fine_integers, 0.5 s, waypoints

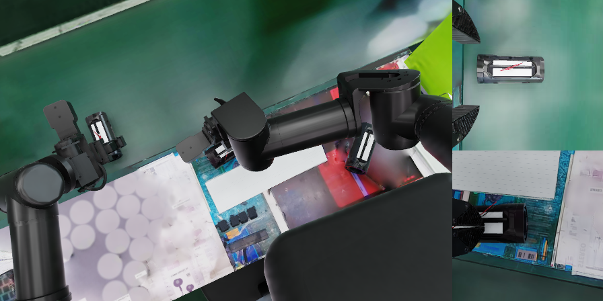R 348 -23 75, 1 -1 -100, 99 12 0, 0. L 467 284 134, 37 -1 -93, -3 -100 0, 80. Camera 158 75 978, 19 -9 -98, -44 -90 0
34763,-2253,7499,20744,23493,-8,0,46737,28406,13432,30801,-423,5952,8048

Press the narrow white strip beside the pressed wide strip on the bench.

32963,-2700,6893,20730,23504,-29,0,46731,28409,13428,30802,-422,5952,8074
